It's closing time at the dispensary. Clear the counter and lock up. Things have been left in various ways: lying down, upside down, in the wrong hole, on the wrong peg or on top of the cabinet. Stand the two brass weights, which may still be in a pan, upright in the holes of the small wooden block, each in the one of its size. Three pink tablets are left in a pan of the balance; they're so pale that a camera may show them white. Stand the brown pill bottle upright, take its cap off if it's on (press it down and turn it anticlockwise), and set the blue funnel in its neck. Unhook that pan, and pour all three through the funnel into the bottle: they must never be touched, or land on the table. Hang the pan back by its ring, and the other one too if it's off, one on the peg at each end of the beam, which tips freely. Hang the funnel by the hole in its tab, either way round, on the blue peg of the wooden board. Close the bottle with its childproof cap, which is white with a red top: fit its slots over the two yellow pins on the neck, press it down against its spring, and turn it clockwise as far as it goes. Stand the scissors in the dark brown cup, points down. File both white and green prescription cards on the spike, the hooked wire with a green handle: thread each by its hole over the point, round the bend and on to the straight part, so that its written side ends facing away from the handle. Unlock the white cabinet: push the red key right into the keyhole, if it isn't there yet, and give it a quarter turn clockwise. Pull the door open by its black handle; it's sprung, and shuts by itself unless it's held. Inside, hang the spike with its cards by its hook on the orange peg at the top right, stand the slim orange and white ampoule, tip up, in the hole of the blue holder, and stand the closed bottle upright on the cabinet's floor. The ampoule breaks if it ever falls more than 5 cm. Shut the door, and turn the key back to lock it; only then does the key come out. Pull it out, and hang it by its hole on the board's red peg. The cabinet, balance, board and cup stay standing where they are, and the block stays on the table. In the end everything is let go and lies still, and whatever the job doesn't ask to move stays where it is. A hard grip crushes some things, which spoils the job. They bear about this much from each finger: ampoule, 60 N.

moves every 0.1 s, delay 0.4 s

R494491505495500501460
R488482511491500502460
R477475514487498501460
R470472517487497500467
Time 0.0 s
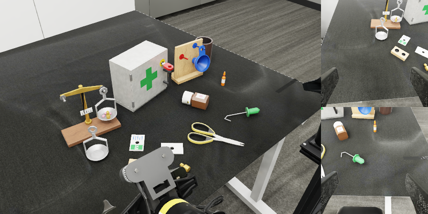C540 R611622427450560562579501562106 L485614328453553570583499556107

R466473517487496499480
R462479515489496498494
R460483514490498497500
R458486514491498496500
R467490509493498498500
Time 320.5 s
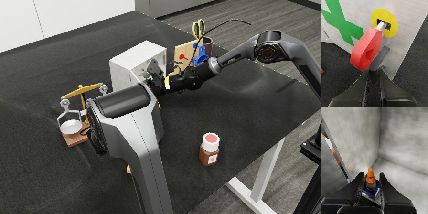C540 R472659456414547521524499597024 L486654409538556573589500454011

L498501501
L498500502
L498501502
L498501501
L499500501
L499501501
L498501502
R510487498501500502500 L498501502
R521475496501500503500 L499500501
R531471493 L498500501
R535470491 L498501502
R526479494 L499501502
R525483488501497501500 L498500501
R526484481500495500500 L498500501
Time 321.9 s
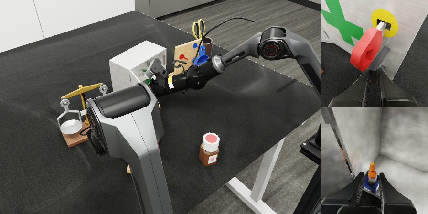C540 R476656455414546521523499597024 L486654409538556573589500454011

R530482474500494499500 L499501501
R522485479500495500500 L498501502
R521485476500494500500 L498501501
R524485472499492500500 L499501501
R528484467499491499500 L498501501
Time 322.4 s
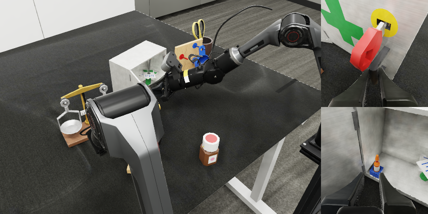C540 R489647449413545518520499598024 L486654409538556573589500454011

R529484464499490499500 L498501501
R530486463499490499500 L499501502
R530488463499490498500 L499501502
R531490463499490498500 L498501501
R532492463500489497500 L498500501
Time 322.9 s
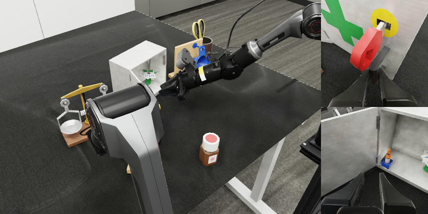C540 R499641439412546510511500599024 L486654409538556573589500454011

R533493463500489497500 L499500501
R523496473500492498500 L499501502
R524498473500492497500 L498501501
R528500472501491496500 L498500501
R534501468501490496500 L498501501
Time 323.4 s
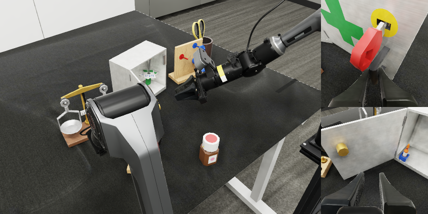C540 R512636426412548498498500600024 L486654409538556573589500454011

R526502476501493496500 L499501501
R527504477501493496500 L499501501
R531506475501492495500 L498501501
R537509472502491494500 L498500502
R528508479502493495500 L499501502
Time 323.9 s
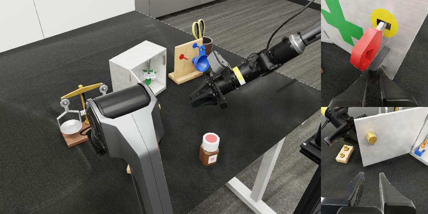C540 R521635417414551489488500599024 L486654409538556573589500454011

R526512480503494495500 L498501501
R526514481503494495500 L498500501
R527516481503494495500 L498501502
R524515484503494495500 L499500502
R517510490502496496500 L499501501
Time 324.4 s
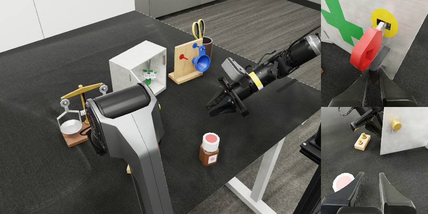C540 R532636407419555481477500597024 L486654409538556573589500454011

R510511493502498496500 L498501501
R507512493502498496500 L499501501
R506514493502498496500 L498501502
R505514495501498496500 L498501502
R505515496501499496500 L499500501
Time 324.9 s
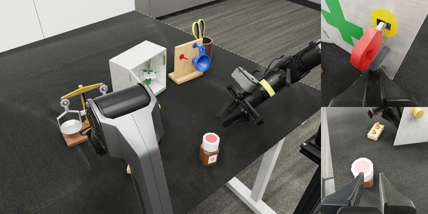C540 R540640400423559475469499595024 L486654409538556573589500454011

R505514496501499496500 L498501501
R505514495501499496500 L498501502
R505514495501499496500 L498501501
R504512497501499496500 L498501501
R504509499501500497500 L499501501
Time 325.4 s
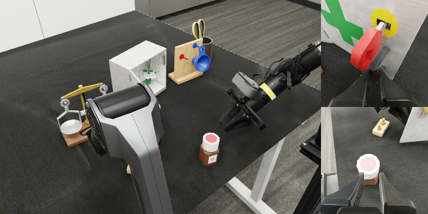C540 R541643398425561474466499594024 L486654409538556573589500454011

R504508501 L498501501
R504507501 L498501501
R504507501 L498500501
R503507501 L498500502
R503506501 L499501501
